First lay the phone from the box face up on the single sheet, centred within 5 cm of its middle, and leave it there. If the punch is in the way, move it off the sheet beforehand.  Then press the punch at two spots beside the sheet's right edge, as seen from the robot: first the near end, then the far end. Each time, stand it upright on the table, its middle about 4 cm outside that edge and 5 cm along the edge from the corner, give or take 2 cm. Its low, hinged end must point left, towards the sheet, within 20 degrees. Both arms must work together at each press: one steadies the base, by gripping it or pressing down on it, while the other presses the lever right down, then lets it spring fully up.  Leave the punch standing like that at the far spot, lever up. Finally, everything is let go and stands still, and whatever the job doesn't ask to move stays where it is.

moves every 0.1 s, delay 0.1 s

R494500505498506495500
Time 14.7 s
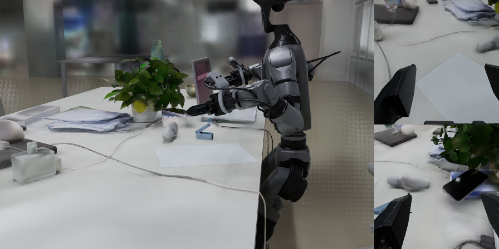C512 R528542651405531492492502600080e616527654 L504546533420529552554496584080e573554529

R488501510495512490500
R481504512493515486500
R479508513492517485500
R478515514492519485500
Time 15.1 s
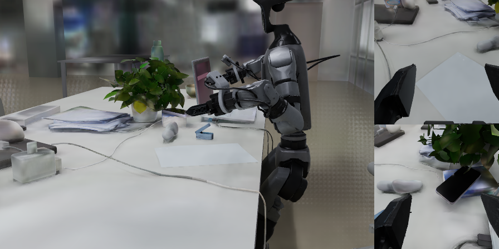C512 R520541655409541505508506599080e607527660 L504546533420529552554496584080e573554529

R479520512492520485500
R479524511493521486500
R479526510495522488500
R480529508497523489500
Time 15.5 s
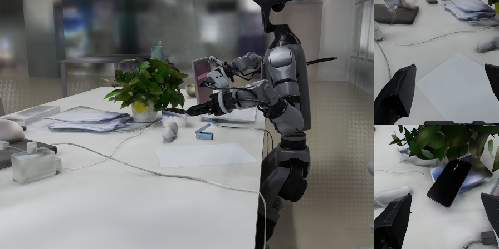C512 R511546659418553523533511594080e591529665 L504546533420529552554496584080e573554529

R481531505498523490500
R481531505500522492500
R483527506502521494500
R487519507503516496500
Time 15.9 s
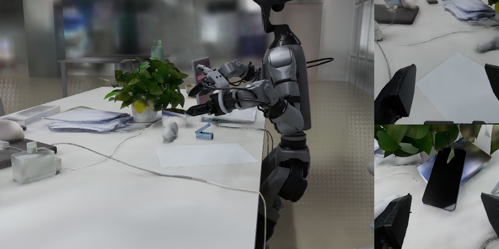C512 R504557659432561540557511582080e578536662 L504546533420529552554496584080e573554529

R489513507504512498500
R490509508504510500500
R489506506503508501500
R490503506503506501500
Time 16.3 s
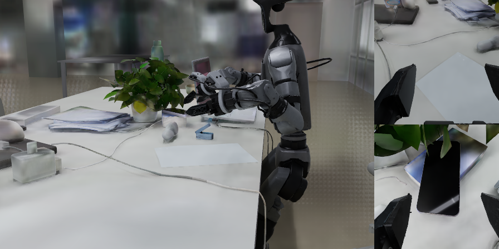C512 R501563661440563549567507574080e572541657 L504546533420529552554496584080e573554529

R491501505502505501500
R491501503502504501500
R491500503502504501500
R491500503502504501500
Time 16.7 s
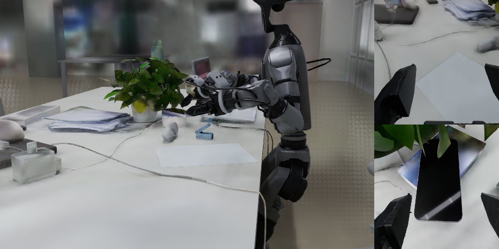C512 R500566662443563553571505570080e569542655 L504546533420529552554496584080e573554529

R492498503502503502500
R493496502501502502500
R494493500
R494492499
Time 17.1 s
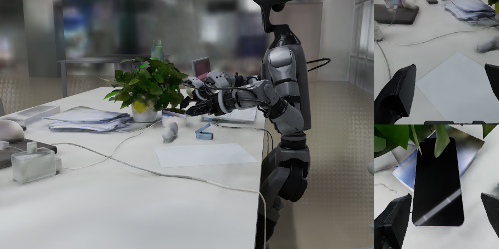C512 R499567663446563556574504567080e568542654 L504546533420529552554496584080e573554529

R495492499
R495492499
R496494500
R497495500
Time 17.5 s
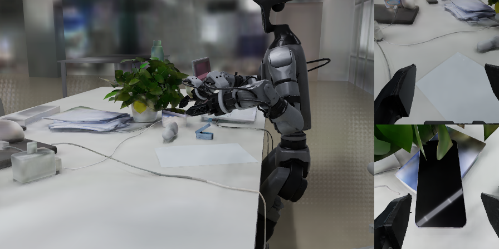C512 R498566663445562556574505568080e567542654 L504546533420529552554496584080e573554529

R498497500
hold
hold
hold
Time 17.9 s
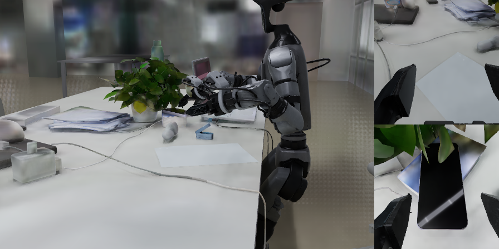C512 R498565663444562556573505568080e566542653 L504546533420529552554496584080e573554529

hold
R495509502501500501500
R489518505502500501500
R487524509
R487523512
R490519511
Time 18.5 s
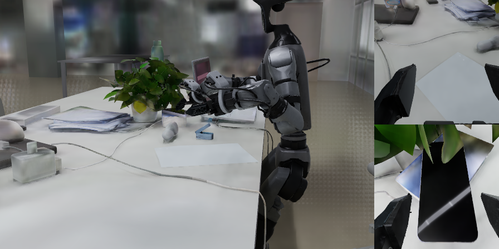C512 R494571665444560557574505567080e565543652 L504546533420529552554496584080e573554529

R492515508
R495511505
R497508504
R499506502500500500460
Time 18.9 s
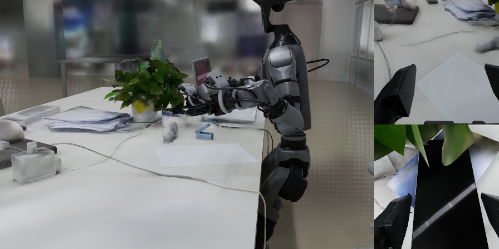C512 R491575668444560557574505567080e563543651 L504546533420529552554496584080e573554529

R499504500500500500460
R500502499500500500460
R500502499500499499460
R500502499500499499460
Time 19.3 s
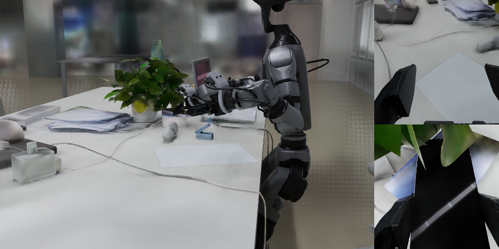C512 R491575668444560558574505567071e563543650 L504546533420529552554496584080e573554529

R500499498
R500496499
R506494493
R510493488
R515493483
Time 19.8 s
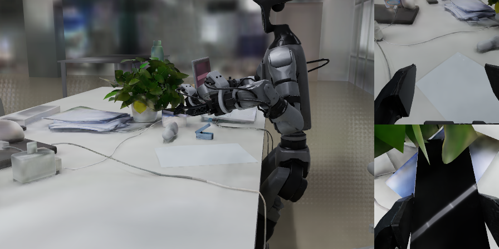C512 R493575666444561557573504568071e564543650 L504546533420529552554496584080e573554529

R515493483
R513494483
R507494488
R505494491
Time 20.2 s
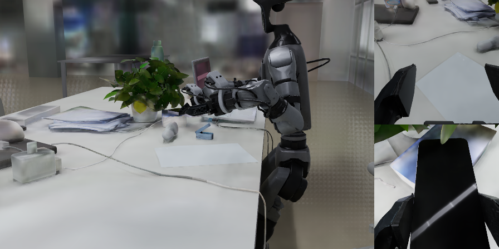C512 R498573660444561556573504568071e568545650 L504546533420529552554496584080e573554529

R506494492
R507495492
R506495493
R505495493
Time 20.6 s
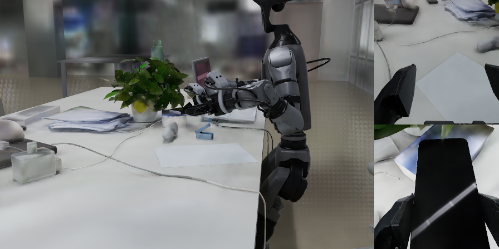C512 R500572658444561557573504568071e569546650 L504546533420529552554496584080e573554529

R505496493
R505496493
R504497495
R502497497e503505495
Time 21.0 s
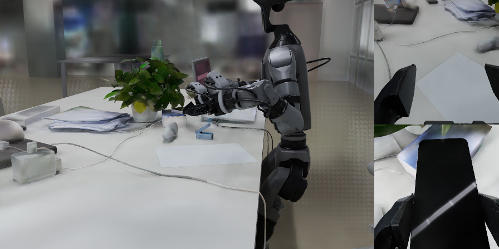C512 R501571656444561557573504568071e570547649 L504546533420529552554496584080e573554529

R501498499e502504495
R501498501
R500497502
R500498501
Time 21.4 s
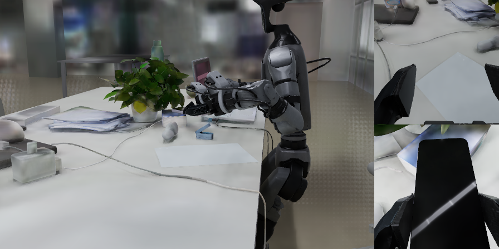C512 R502571656444561557574504567071e570548648 L504546533420529552554496584080e573554529

hold
hold
hold
hold
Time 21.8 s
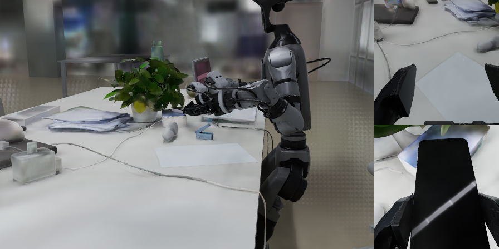C512 R502571656444560557574505567071e571548648 L504546533420529552554496584080e573554529

hold
R502494486501492500490
R505488472501484500490
R504490474500486500490
R503493468499486500490
R502495464500485499490
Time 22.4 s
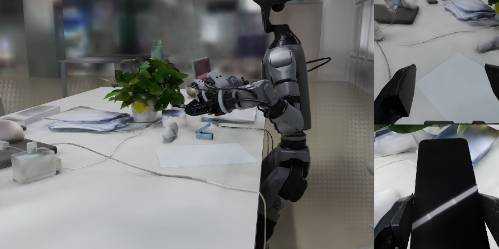C512 R503567649436559549563504578071e572547649 L504546533420529552554496584080e573554529

R502496463500485499490
R502497460500484499490e498506489
R501497458499484499490e497507487
R501496461500485500490
